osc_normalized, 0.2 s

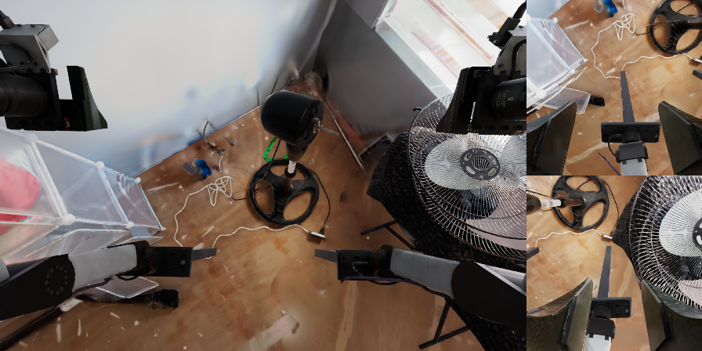R 273 -360 314, 46 -2 -89, -1 -100 1, 51. L 275 357 314, 48 1 -88, -1 -100 -1, 87. Camera 57 -9 726, 27 2 -96, 2 -100 -2

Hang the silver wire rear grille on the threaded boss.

[0.050, -0.020, -0.158, -0.076, 0.145, -0.056, -0.15, 0.088, -0.094, -0.032, 0.084, -0.046, -0.163, -1.00]
